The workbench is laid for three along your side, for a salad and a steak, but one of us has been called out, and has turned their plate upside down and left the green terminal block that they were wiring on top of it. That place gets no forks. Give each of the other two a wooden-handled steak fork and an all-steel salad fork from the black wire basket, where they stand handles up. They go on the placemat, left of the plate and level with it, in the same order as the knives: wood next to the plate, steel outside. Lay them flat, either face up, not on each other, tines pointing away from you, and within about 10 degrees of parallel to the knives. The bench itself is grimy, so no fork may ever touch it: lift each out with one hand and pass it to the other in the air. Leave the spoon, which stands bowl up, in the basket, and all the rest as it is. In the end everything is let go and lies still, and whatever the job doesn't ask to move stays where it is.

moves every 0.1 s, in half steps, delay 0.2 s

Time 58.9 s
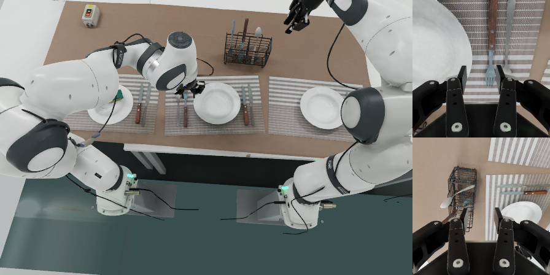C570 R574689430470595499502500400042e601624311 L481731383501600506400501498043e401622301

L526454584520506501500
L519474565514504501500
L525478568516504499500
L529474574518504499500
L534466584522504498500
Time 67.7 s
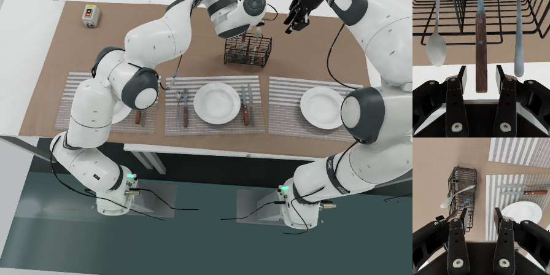C570 R574689431470595499501500400042e601624311 L542714462509580559401500515042e441654352

L498500500500500500474
L498500500500500500485
L498500500500500500485
L498500500500500500485
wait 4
L498484500
L498466500504500500490
L498438500506500500490
L498414498510500499490
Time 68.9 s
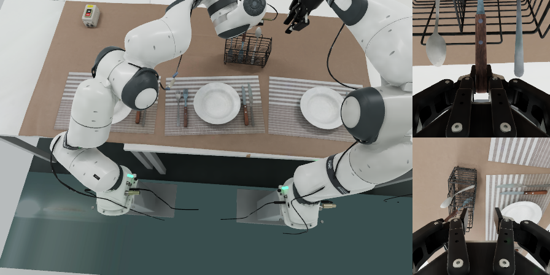C570 R574689431470595499501500400042e601624311 L542714462509580559401500515016e441654352

L496414494510500501490
L495408492510500501490
L493404490510500501490
L494414494510500501490
L492410495510500501490
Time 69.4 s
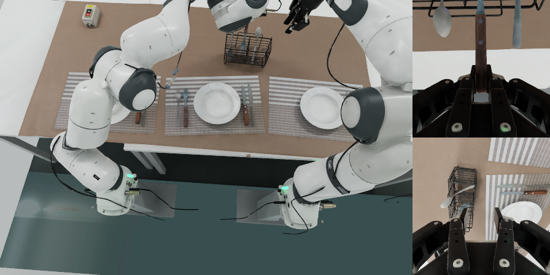C570 R574689431470595499501500400042e601624311 L543702462510577563401501515016e441652350

L492408495510498499490
L491420493508498499490
L485428489504494494490
L477438486499490490490
L462460477491482483490
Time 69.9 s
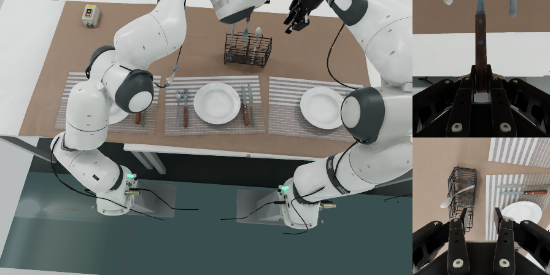C570 R574689431470595499501500400042e601624311 L542685462511573568401502514016e440649347

L452480469482476473490
R488498499 L443500460474470468490
R474498498 L435512455469468466490
R450496498 L432518449469466466490
R430496499502500498500 L432518443467466466490
